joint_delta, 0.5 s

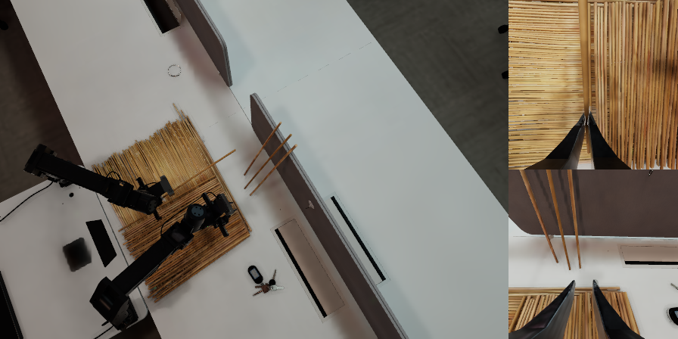R joints 20 111 79 0 18 10, 531 -157 142, 84 0 -54, 1 -100 1, 25. L joints -49 112 92 -56 -16 -47, 312 9 101, 32 -1 -95, 1 -100 2, 5. Camera 542 -332 1303, 11 22 -97, 87 -49 -1

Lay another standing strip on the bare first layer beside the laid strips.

R512583567567526492501 L462474437447569430495
